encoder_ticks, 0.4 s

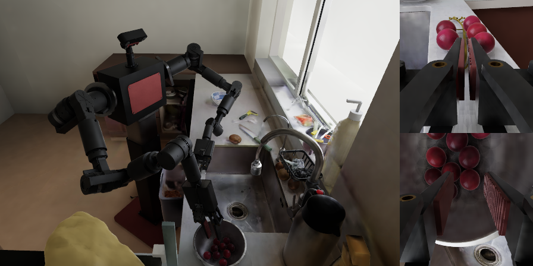R joints -47 60 108 -81 27 111 88, 690 -391 56, 35 -2 -94, -92 -18 -34, 31. L joints 24 71 -2 -81 46 20 -122, 467 -173 18, 36 -89 -28, -93 -38 0, 3. Camera 929 -826 824, -46 68 -57, 83 56 0
1517,2729,3278,1124,2357,3305,3053,31,2326,2858,2024,1125,2573,2276,661,3

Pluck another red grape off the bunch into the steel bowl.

1609,2700,3240,1125,2381,3410,3081,33,2326,2858,2024,1125,2573,2276,661,0
